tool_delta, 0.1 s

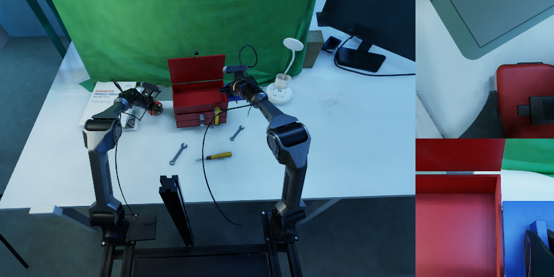R 113 743 725, -10 74 67, 99 1 14, 8. L -253 883 742, 25 85 47, 88 1 -48, 66. Camera 914, 0 84 54, 100 0 0

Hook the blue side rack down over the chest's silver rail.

R492500508500500499492 L500500500500500500459
